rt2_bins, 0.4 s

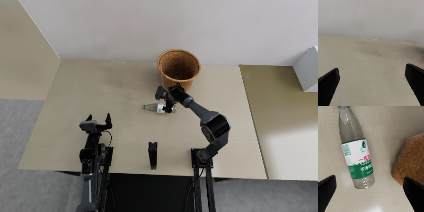R 312 -90 150, 32 12 -94, 92 -29 28, 100. L 175 297 192, 98 3 -20, 6 -99 15, 100. Camera -197 -28 1050, 47 0 -89, 3 -100 2

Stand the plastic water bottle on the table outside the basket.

0 130 151 97 110 143 154 0 128 128 128 128 128 128 0
